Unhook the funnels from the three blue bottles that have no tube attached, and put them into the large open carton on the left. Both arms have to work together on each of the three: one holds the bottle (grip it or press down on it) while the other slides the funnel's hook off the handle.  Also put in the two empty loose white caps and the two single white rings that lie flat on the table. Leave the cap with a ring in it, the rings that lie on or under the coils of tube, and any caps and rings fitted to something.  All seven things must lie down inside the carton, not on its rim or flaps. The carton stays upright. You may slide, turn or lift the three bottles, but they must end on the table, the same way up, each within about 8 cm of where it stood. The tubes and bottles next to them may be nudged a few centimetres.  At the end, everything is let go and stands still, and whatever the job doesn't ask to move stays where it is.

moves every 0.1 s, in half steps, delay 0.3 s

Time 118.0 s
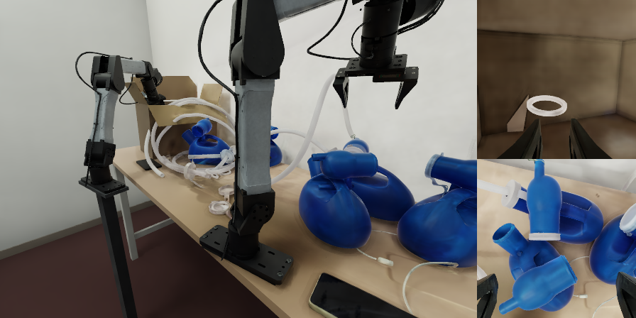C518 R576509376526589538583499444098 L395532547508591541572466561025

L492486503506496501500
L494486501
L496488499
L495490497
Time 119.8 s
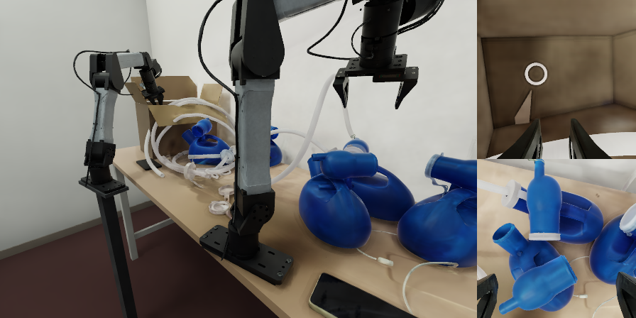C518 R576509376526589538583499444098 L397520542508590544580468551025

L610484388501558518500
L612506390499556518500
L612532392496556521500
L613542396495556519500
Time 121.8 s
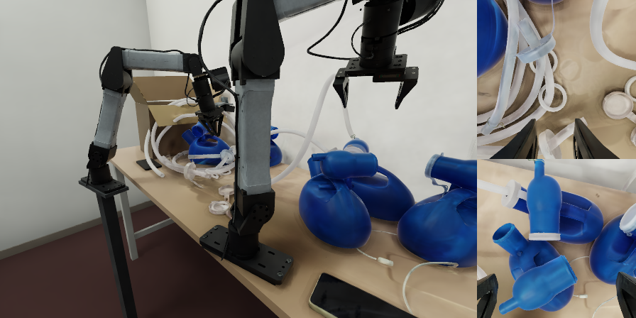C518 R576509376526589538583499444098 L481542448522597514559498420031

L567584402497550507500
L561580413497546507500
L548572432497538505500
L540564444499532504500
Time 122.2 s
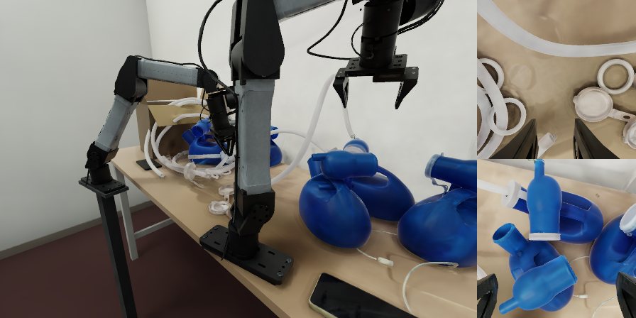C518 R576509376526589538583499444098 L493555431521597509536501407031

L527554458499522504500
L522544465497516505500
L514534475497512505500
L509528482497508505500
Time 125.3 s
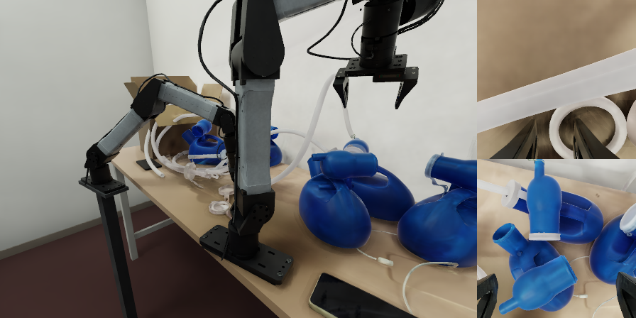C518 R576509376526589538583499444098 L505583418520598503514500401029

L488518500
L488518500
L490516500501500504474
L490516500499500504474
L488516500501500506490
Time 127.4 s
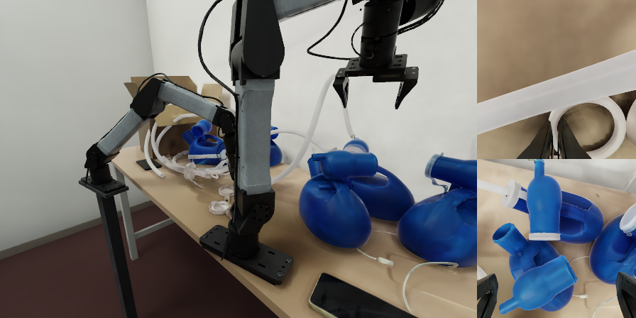C518 R576509376526589538583499444098 L505583417521598503514500401008

L465378551508494499493
L448358581509492496493
L434340606513490495493
L418346627516488497493
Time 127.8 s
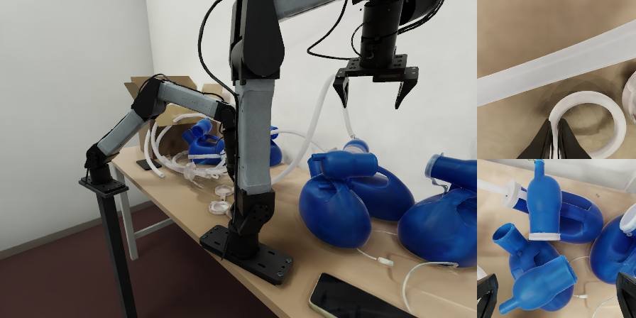C518 R576509376526589538583499444098 L501579418512599504514502401008

L406360631516490499493
L398378629517492503493
L395384625517492505493
L395386623517492503493
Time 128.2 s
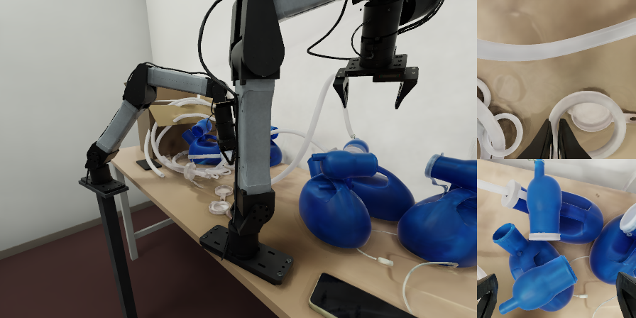C518 R576509376526589538583499444098 L492560432513599509520506402008

L390388622517492503493
L384392621517494503493
L383394617517494503493
L381400616517494503493
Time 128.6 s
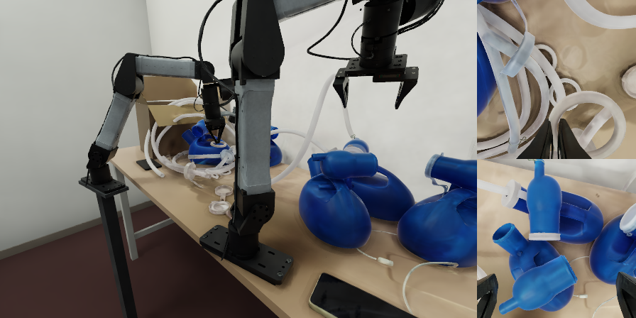C518 R576509376526589538583499444098 L479546452510598515526512404008

L378402612518496501493
L378402612518496499493
L380400612520496496493
L380402610522496496493
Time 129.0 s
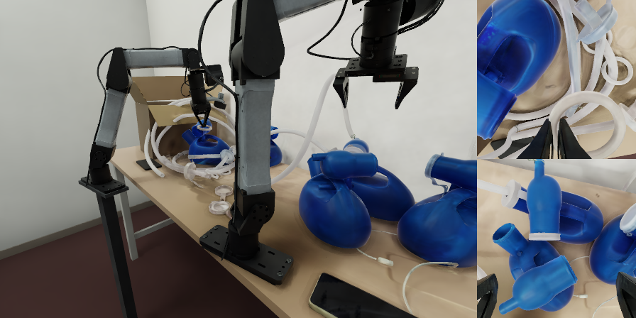C518 R576509376526589538583499444098 L463534471507598521532517407008

L380404610522498496493
L379406606524498496493
L377408604524498496493
L376412600524498496493
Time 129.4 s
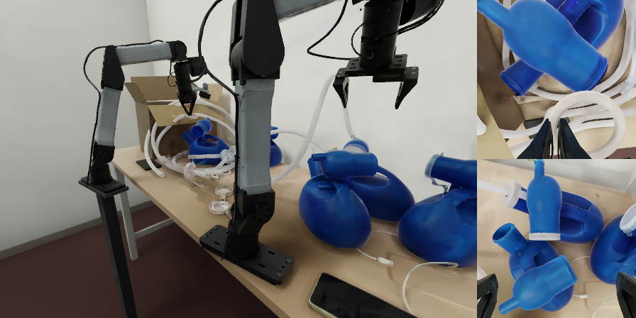C518 R576509376526589538583499444098 L445524490504596526538523410008

L378416598524498496493
L380426597522498496493
L384442599518498497493
L387468606514498499493
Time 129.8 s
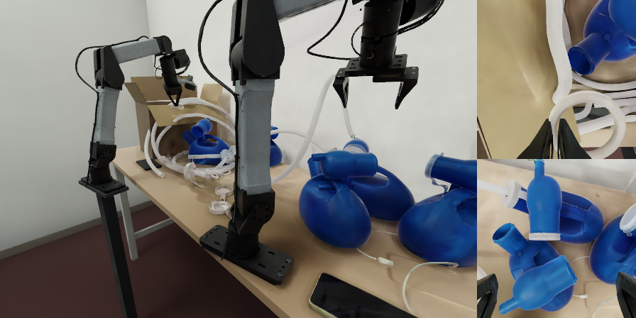C518 R576509376526589538583499444098 L425515509503594535544530415008

L390486610512498500493
L398506610512496500493
L405512615516496499493
L426528605518494497493
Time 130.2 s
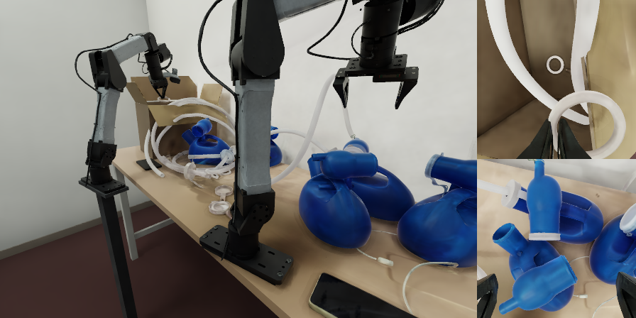C518 R576509376526589538583499444098 L402509529499591541551536422008

L443538600519494494493
L468548571513494494493
L485554552509494492493
L497548529505496493493
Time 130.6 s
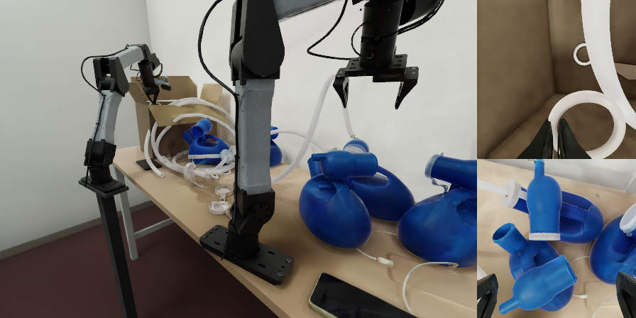C518 R576509376526589538583499444098 L387518544496591541556537425008

L501538514503496493493
L499516504503496495493
L498500498505496495493
L501488494505498495520
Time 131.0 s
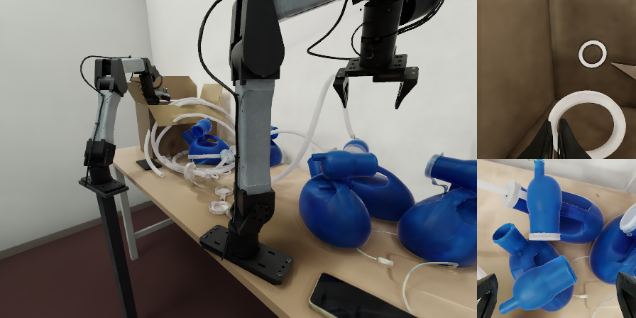C518 R576509376526589538583499444098 L385531548495593537557533425008

L501480494505498495520
L501468494508498497516
L503466495509498496500
L503466495509498496500
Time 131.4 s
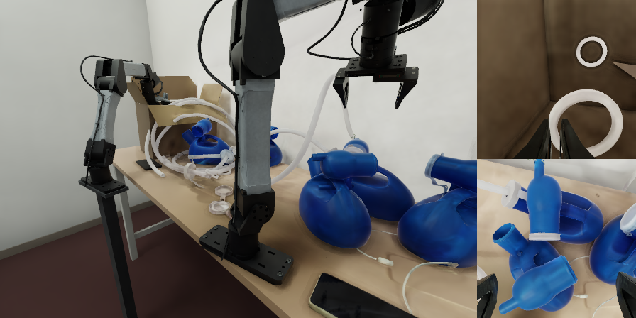C518 R576509376526589538583499444098 L384536548495594535558531425018

L503466495509498496500
L501466496509500496500
L502472498508500497500
L502484500
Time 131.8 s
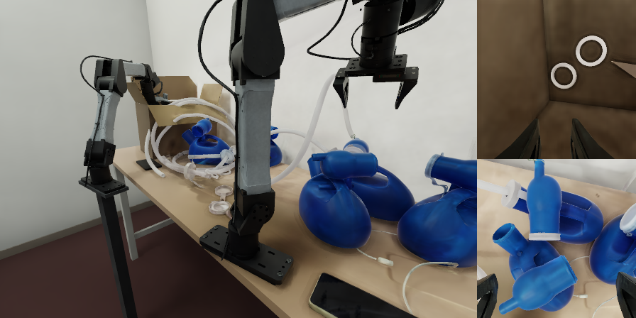C518 R576509376526589538583499444098 L384536548495594535558531425027

L500496502
L501502504
L499502504
L499502504
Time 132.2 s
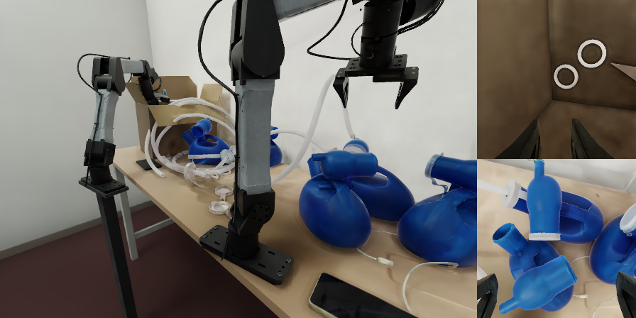C518 R576509376526589538583499444098 L385532547496592538559533426027

L499502504
L501502504
L501502504
L501502504
L498504502
L498506502
L500510500
L500508500
L500506500
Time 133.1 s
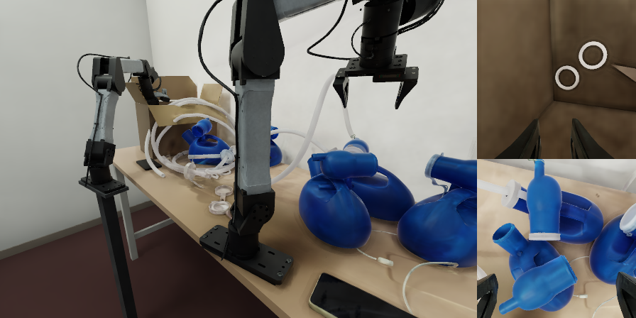C518 R576509376526589538583499444098 L385531547497592539559533426027

hold
hold
hold
hold
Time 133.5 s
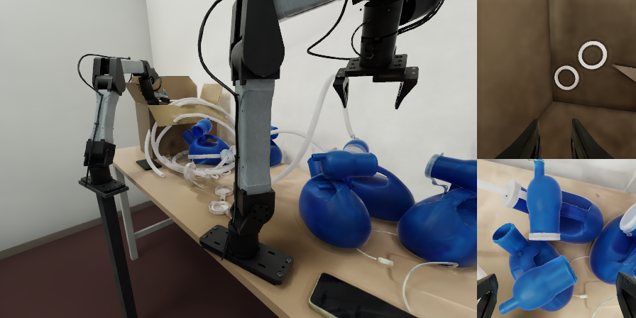C518 R576509376526589538583499444098 L385532548497592538559533426027

L510482478496508503500
L521462460493518507500
L541434435492528510500
L557412420494538513500
L571410401497542515500
L575412389499544514500
L579420378503544514500
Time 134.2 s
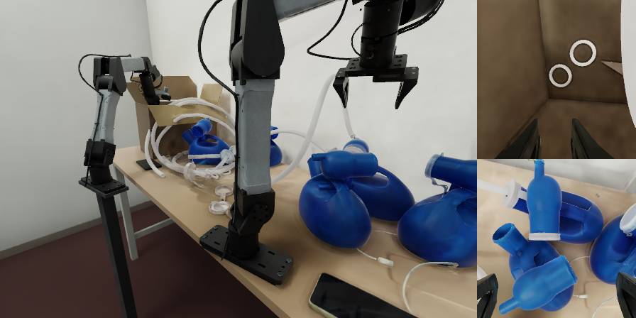C518 R576509376526589538583499444098 L389527544498593536553532421027

L579424380506544511500
L582446381504544511500
L582476383500544512500
L584508381495544515500
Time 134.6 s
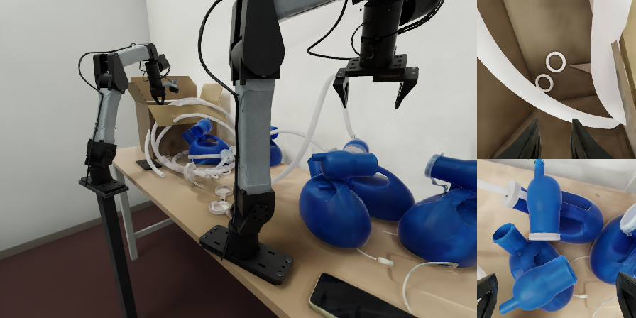C518 R576509376526589538583499444098 L405516529502594535532533411027

L583524379493544518500
L581530377493544516500
L579530378492542514500
L575534378494540511500
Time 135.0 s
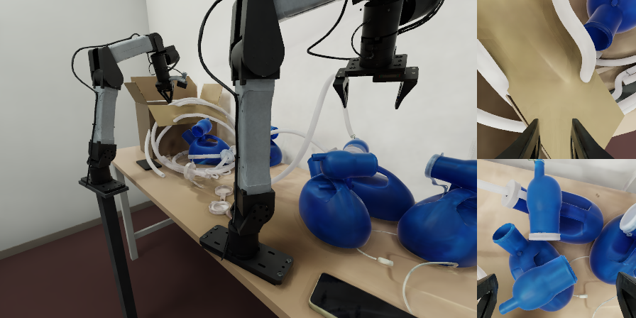C518 R576509376526589538583499444098 L422513511508594533506532406027

L575538378494540511500
L573542379494540511500
L576542382494540509500
L576548384493540507500
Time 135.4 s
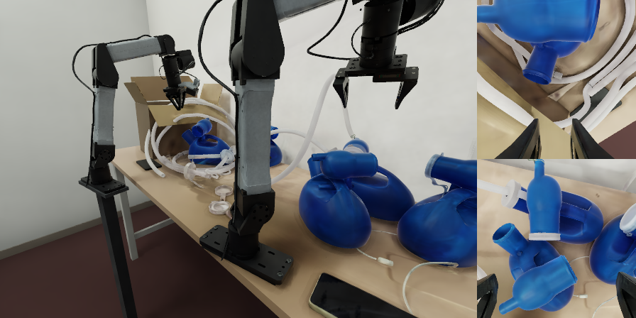C518 R576509376526589538583499444098 L438520490508597524477525406027

L576560384492540510500
L576572384490540512505
L578576380490542512505
L575578378490542510500
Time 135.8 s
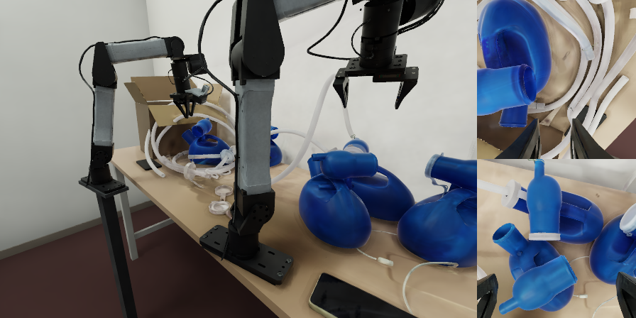C518 R576509376526589538583499444098 L452526469508598518453520414027

L571578377489544508500
L567580378489544508500
L565580380489546508500
L561578387489544508500
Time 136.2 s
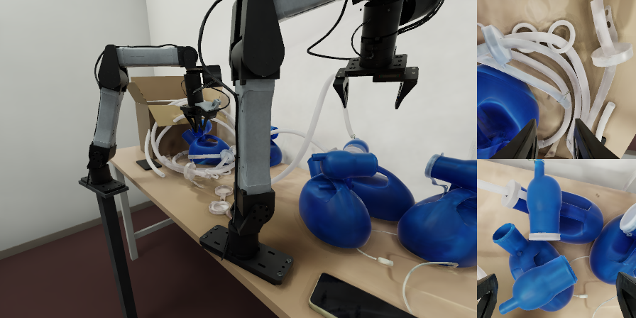C518 R576509376526589538583499444098 L465538449506599512432512427031

L560568395491544504500
L551558411490540502500
L543550423492536499500
L534544441492530501500
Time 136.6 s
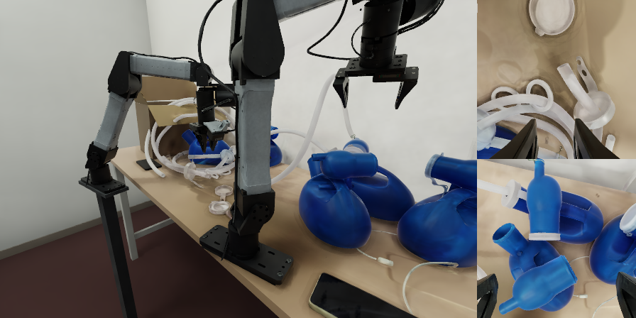C518 R576509376526589538583499444098 L475552430501600506417504444031

L528538452494526501500
L518528466496520501500
L508520476498516502500
L501510486498510502500
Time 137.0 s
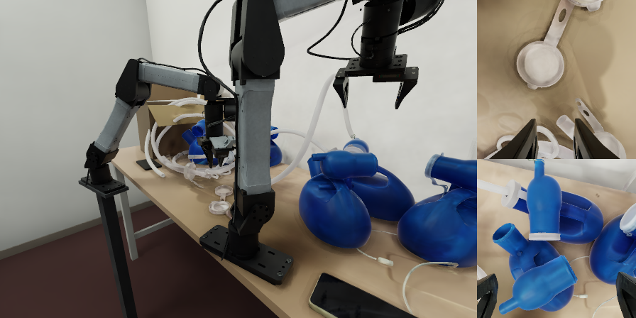C518 R576509376526589538583499444098 L482562418500600502409501458031

L501504492498508500500
L499500494498506500500
L497500494
L495500497
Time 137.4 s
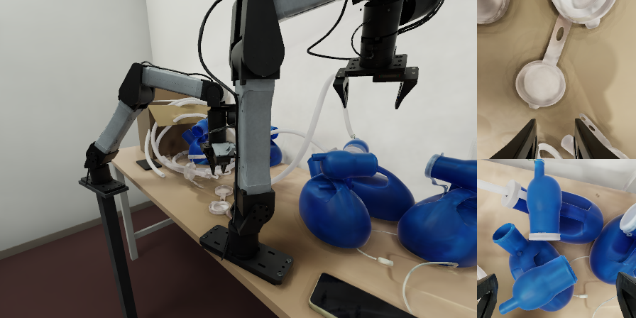C518 R576509376526589538583499444098 L484565415499600502407500463031

L495500497
L495500497
L495500497
L496500499
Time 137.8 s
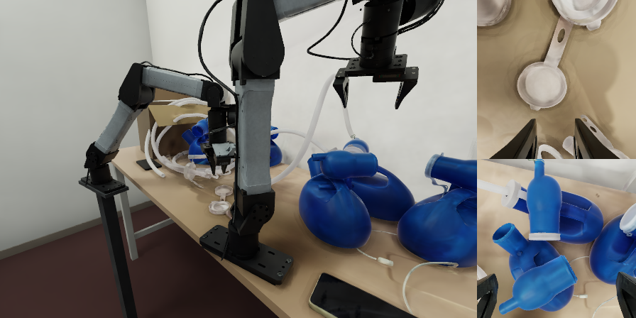C518 R576509376526589538583499444098 L484565415500600502407500464031

L496500499
hold
hold
hold
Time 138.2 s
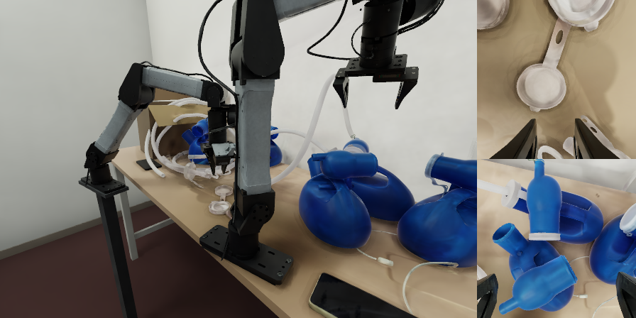C518 R576509376526589538583499444098 L484565415499600501406500465031

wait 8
L509526494499492492500
L520552486497484484500
L512566488498486488500
L512552490498490488500
L519530494497494486500
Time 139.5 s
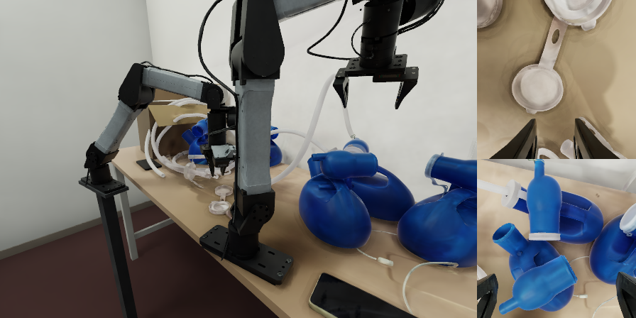C518 R576509376526589538583499444098 L483569414497600501406498465031

L516524497498496488500
L514514497498498490500
L514508497499498492500
L514500497499498494500
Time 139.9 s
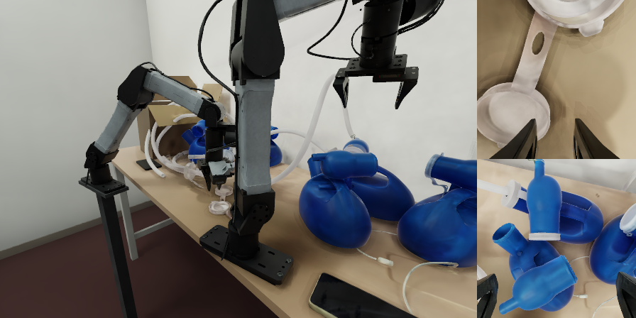C518 R576509376526589538583499444098 L480580413496600502408497462031

L510498500499498494500
L510498498499498496494
L508498499499498496494
L510496498
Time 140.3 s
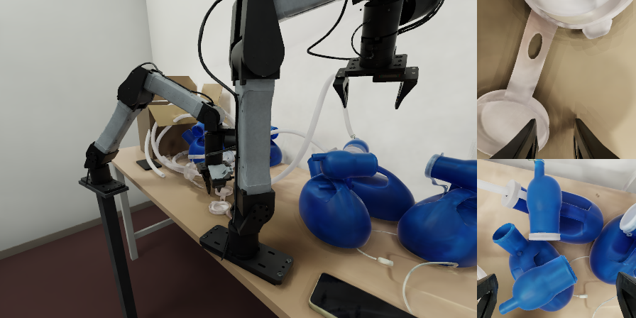C518 R576509376526589538583499444098 L480582413497600501408497462031

L510496498
L510496498
L510496498
L510496498499498496474
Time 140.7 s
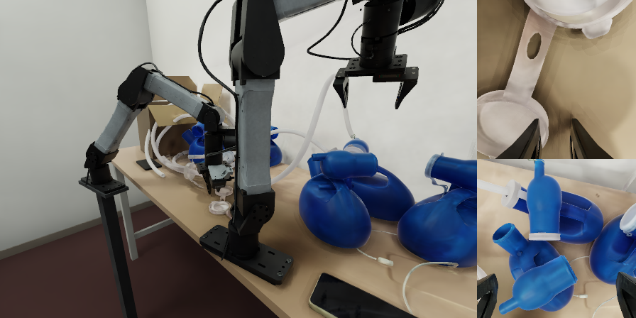C518 R576509376526589538583499444098 L480582413496600501408497462026

L510496498499498496474
L508496499499498496491
L506496499
L506496499
L504496499
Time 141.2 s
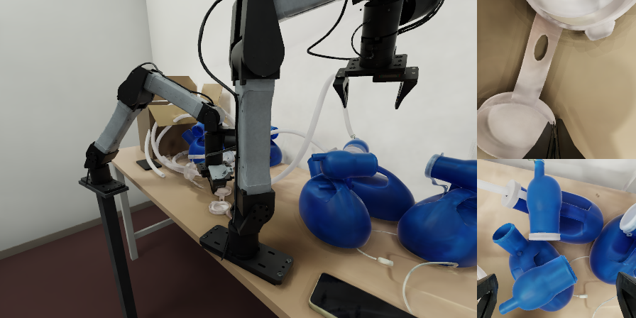C518 R576509376526589538583499444098 L480582413497600501408498461003

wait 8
L502488522500502500498
L502480544500504500498
L487446553501498506498
L472414558502492510498
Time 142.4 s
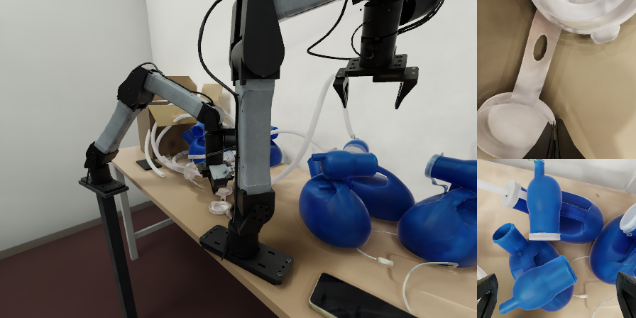C518 R576509376526589538583499444098 L481582413498600501408499461003

L482386556502470500498
L489376553502450489498
L485386564501438486498
L475400576501432486498
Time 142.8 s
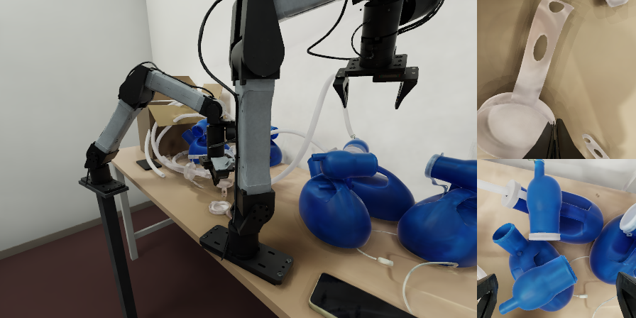C518 R576509376526589538583499444098 L481575419498600501409499458003

L461414588502430487498
L454420592502428489498
L444432594502430491498
L438442595503430495498
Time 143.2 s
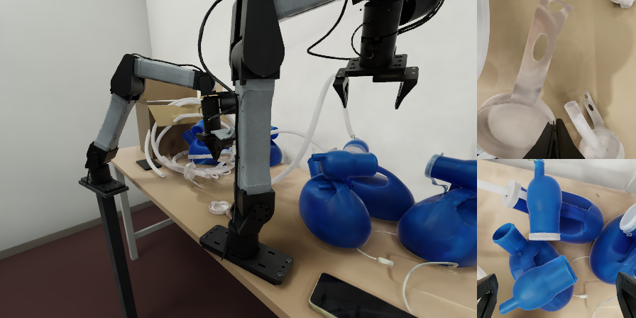C518 R576509376526589538583499444098 L481555428509600500425507435003

L432450596501430496498
L432452596501430496498
L430452594501430494498
L430452594503430493498
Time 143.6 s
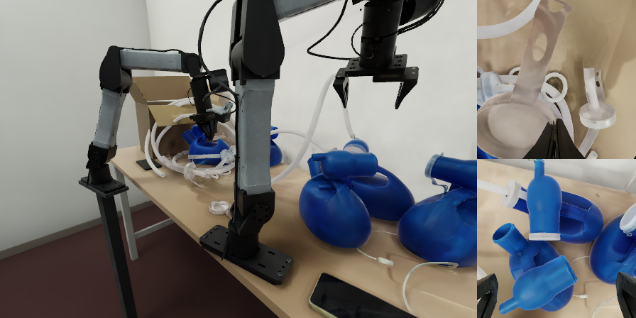C518 R576509376526589538583499444098 L475541441518598504453512413003

L430456592501432494498
L430462594501432494498
L430464596501432492498
L433464598502432489498
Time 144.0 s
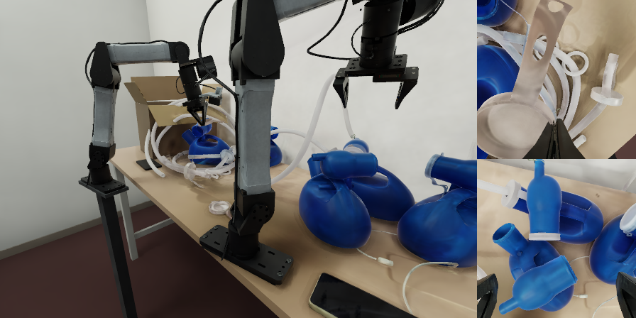C518 R576509376526589538583499444098 L466530455524597509486513402003

L434462596502432487498
L434462596503432485498
L435462597503432485498
L435462597503432485498
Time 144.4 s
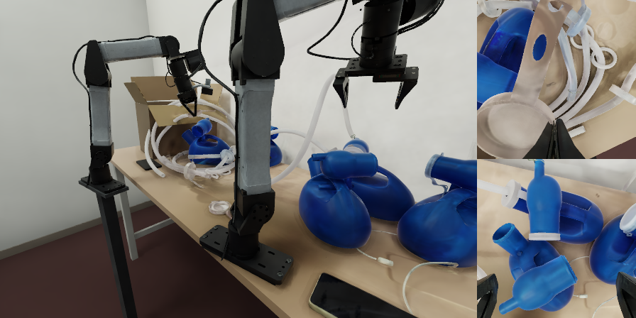C518 R576509376526589538583499444098 L456523469525595516521511403003

L433460598503432485498
L432464596503432485498
L428466595503432485498
L428468595503432485498
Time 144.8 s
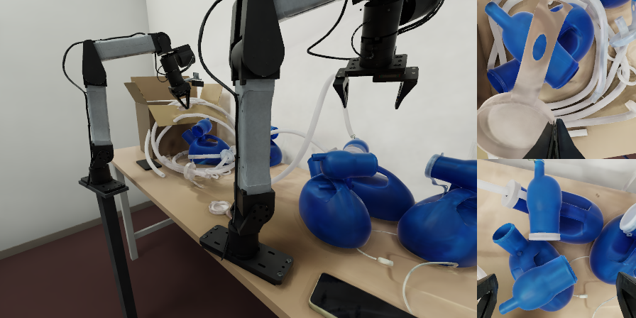C518 R576509376526589538583499444098 L446517483526593524553507416003

L426470595503432485498
L426474595503432485498
L426486597499432486498
L429494601497432486498
